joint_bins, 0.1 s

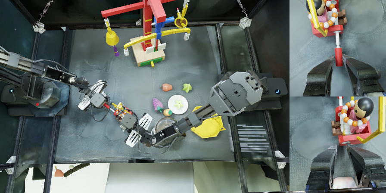R joints 28 40 -5 -59 51 104, -140 75 29, 45 57 -69, 80 -61 1, 17. L joints 1 -8 62 -63 18 96, -53 185 35, -29 -45 -85, -79 61 -5, 13. Camera -257 -3 828, 29 0 -96, -2 -100 0

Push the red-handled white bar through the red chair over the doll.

128 128 127 128 128 128 67 127 129 127 129 127 126 0
